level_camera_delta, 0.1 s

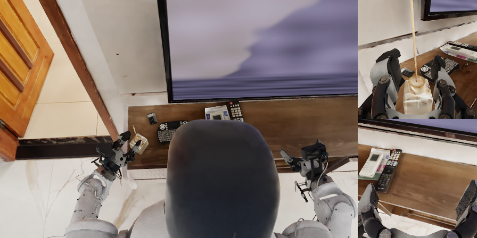R 391 1051 370, -24 25 94, 97 -3 25, 120. L -191 1122 427, 61 -23 76, 78 0 -62, 43. Camera 1248, -2 91 41, 100 2 0

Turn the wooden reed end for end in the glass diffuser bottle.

L486492484500500500501
